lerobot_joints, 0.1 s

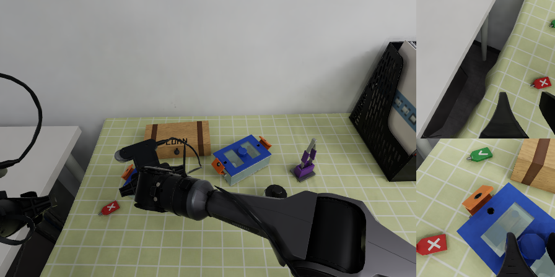R joints 65 139 -116 -37 45 61, 339 198 69, 59 27 -76, 41 -91 0, 37. L joints 25 51 -32 -3 42 3, 207 389 166, 54 23 -81, 40 -92 0, 37. Camera 13 42 567, 67 2 -74, 0 -100 -3
{"right_j1.pos": 64.8, "right_j2.pos": 138.8, "right_j3.pos": -116.3, "right_j4.pos": -37.0, "right_j5.pos": 45.1, "right_j6.pos": 60.6, "right_grip.pos": 37, "left_j1.pos": 24.6, "left_j2.pos": 50.8, "left_j3.pos": -32.5, "left_j4.pos": -2.7, "left_j5.pos": 41.8, "left_j6.pos": 2.7, "left_grip.pos": 37}

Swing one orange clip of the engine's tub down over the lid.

{"right_j1.pos": 64.8, "right_j2.pos": 138.8, "right_j3.pos": -116.3, "right_j4.pos": -37.0, "right_j5.pos": 45.1, "right_j6.pos": 60.6, "right_grip.pos": 38, "left_j1.pos": 24.1, "left_j2.pos": 51.4, "left_j3.pos": -32.6, "left_j4.pos": -2.8, "left_j5.pos": 41.7, "left_j6.pos": 2.3, "left_grip.pos": 37}
